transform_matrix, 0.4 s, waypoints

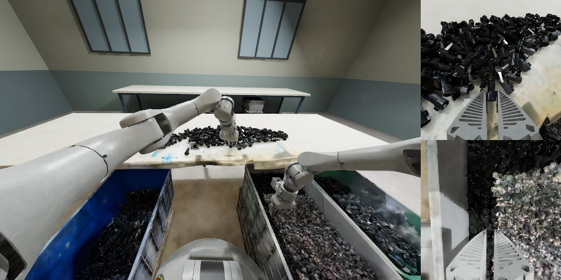R 391 -351 -236, -1 -1 -100, 6 -100 1, 14. L 681 -117 35, 46 -26 -85, -37 -92 8, 24. Base. Camera 38 23 463, 85 0 -52, 2 -100 3
right matrix: 0.998 0.063 -0.006 0.391 0.063 -0.998 -0.008 -0.351 -0.007 0.007 -1.000 -0.236; gripper: 0.014
left matrix: 0.808 -0.372 0.457 0.681 -0.282 -0.925 -0.255 -0.117 0.518 0.077 -0.852 0.035; gripper: 0.024
base: 0.000 0.000 0.000

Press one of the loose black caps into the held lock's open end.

right matrix: 0.999 0.048 0.026 0.426 0.047 -0.998 0.028 -0.340 0.028 -0.027 -0.999 -0.148; gripper: 0.000
left matrix: 0.854 -0.164 0.494 0.698 0.103 -0.877 -0.469 -0.113 0.510 0.451 -0.732 0.089; gripper: 0.000
base: 0.000 0.000 0.001
